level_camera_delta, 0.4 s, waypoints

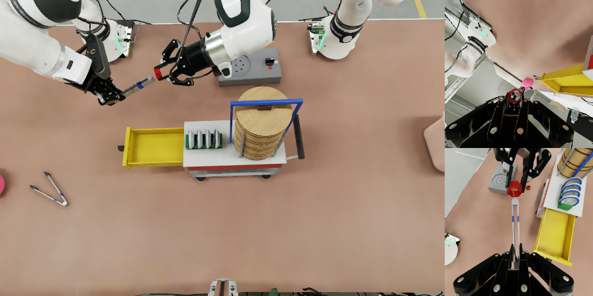R -335 653 423, 33 93 14, 37 1 -93, 16. L -200 612 475, -90 42 -8, 31 51 -81, 32. Camera 933, -2 94 35, 100 2 0

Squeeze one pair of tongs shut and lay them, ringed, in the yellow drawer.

R517502509500502499484 L500501500500500500468
